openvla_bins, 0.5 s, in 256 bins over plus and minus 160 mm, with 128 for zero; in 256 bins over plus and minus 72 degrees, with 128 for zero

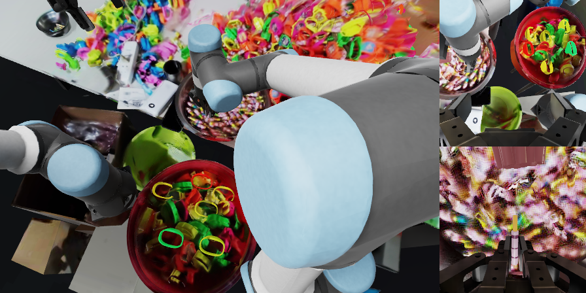R -34 -113 809, 0 44 90, 91 38 -19, 8. L -218 -249 470, 38 65 66, -36 76 -54, 85. Camera 766, 0 -43 -90

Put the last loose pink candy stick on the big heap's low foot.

152 133 69 130 128 126 0 128 128 128 128 128 128 255
